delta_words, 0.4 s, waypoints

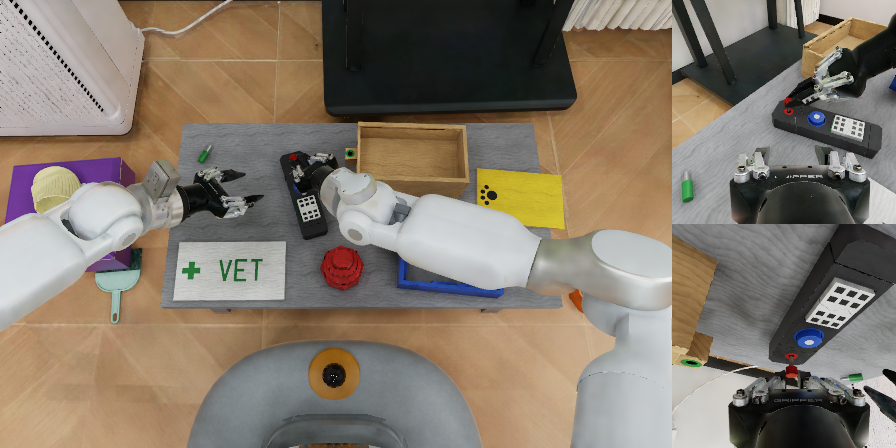R -86 866 454, -48 62 63, -80 0 -60, 14. L -168 849 388, 57 67 48, 64 0 -76, 59. Camera 1198, 0 94 34, 100 0 0

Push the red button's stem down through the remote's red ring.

R down 4 tipaway 0 close 14 L right 0 open 1
